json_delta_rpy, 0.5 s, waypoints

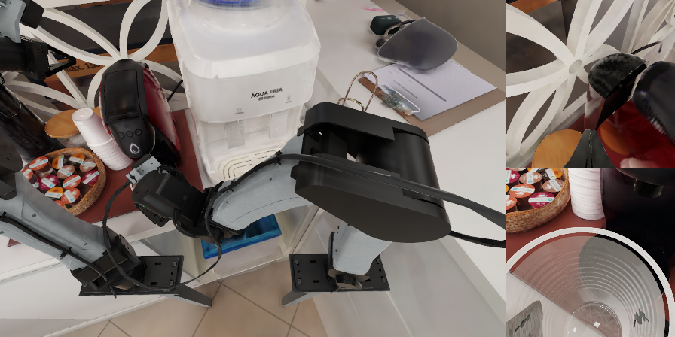R 169 187 101, 57 67 -48, 77 -64 2, 60. L 395 362 285, 74 -40 -54, -46 -89 2, 0. Camera -89 -38 571, 55 -1 -83, -1 -100 0

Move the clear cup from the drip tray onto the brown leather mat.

{"right": {"position": {"x": 14.4, "y": 106.1, "z": -12.0}, "rotation": {"roll": 2.4, "pitch": -0.7, "yaw": 4.1}, "grip": 0.60}, "left": {"position": {"x": 0.0, "y": -0.3, "z": -0.3}}}
